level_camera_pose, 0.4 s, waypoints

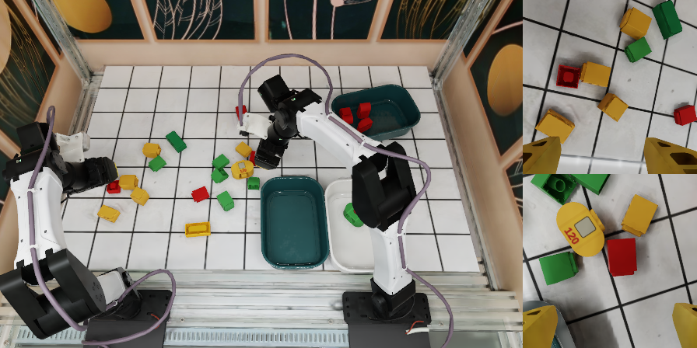R 5 847 543, -31 93 17, 28 -8 96, 74. L -391 794 433, 14 88 46, 95 -25 20, 53. Camera 964, -1 88 48, 100 1 0
R501712386469593517528492596074 L402699358514588546595475520053

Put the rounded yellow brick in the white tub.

R490716382469594513516492598075 L402698358514588546595475520054
